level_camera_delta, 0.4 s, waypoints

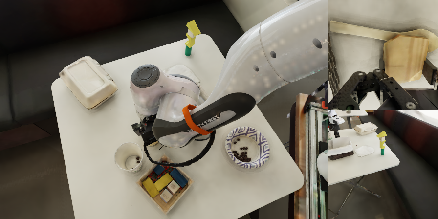R -49 745 284, 0 100 -1, -90 -1 -43, 58. Camera 755, -1 89 45, 100 1 0

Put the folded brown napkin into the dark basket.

R522389495504464505460
